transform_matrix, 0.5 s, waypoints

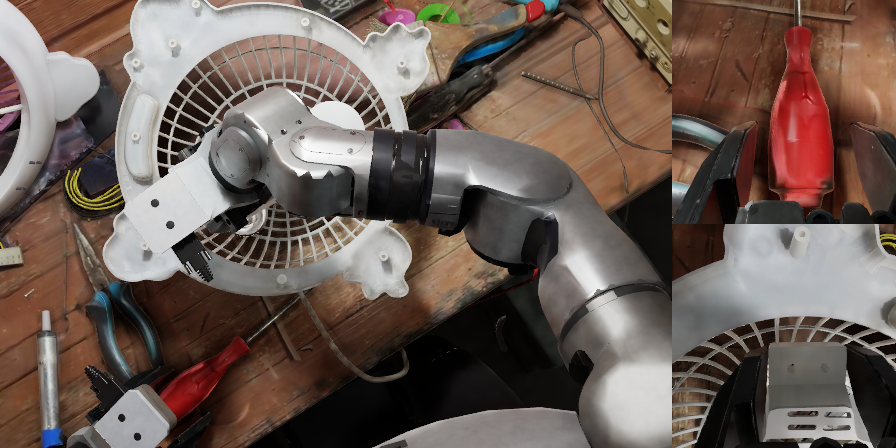R 303 49 86, 11 41 -91, 95 23 22, 40. L 157 131 21, 26 -72 -64, -96 -29 -7, 50. Camera 87 9 782, 21 -9 -97, -39 -92 0
right matrix: -0.301 0.947 0.114 0.303 0.883 0.232 0.409 0.049 0.360 0.224 -0.905 0.086; gripper: 0.040
left matrix: 0.132 -0.955 0.264 0.157 -0.626 -0.287 -0.725 0.131 0.768 -0.069 -0.636 0.021; gripper: 0.050

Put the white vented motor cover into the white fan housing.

right matrix: -0.300 0.948 0.106 0.303 0.882 0.234 0.409 0.049 0.363 0.216 -0.906 0.084; gripper: 0.053
left matrix: 0.133 -0.956 0.263 0.157 -0.628 -0.287 -0.724 0.130 0.767 -0.069 -0.638 0.020; gripper: 0.017
